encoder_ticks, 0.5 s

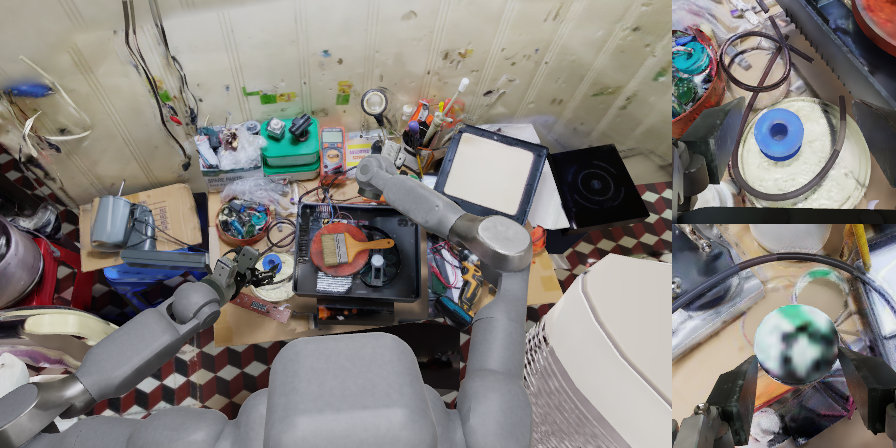R joints 16 69 -69 57 138 -12 64, 711 -194 104, 42 -27 -86, -45 -89 6, 52. L joints 32 -21 29 -118 -63 25 -12, 468 169 145, 62 -41 -67, -58 -81 -3, 67. Camera 5 19 1322, 43 -3 -90, -5 -100 1
2232,2827,1267,2701,3623,1914,2781,52,2413,1809,2381,704,1332,2332,1913,67

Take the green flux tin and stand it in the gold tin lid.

2280,2748,1248,2891,3540,1843,2691,40,2331,1847,2393,745,1427,2313,2146,68
